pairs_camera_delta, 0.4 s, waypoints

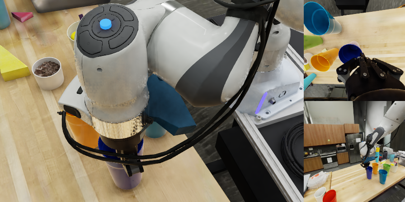R -46 112 656, 1 56 83, 35 77 -53, 2. Camera 732, 0 -63 -77

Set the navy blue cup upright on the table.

position x=+0 y=+5 z=+10 rotation rx=-0.5 ry=-0.4 rz=+1.9 grip=-2
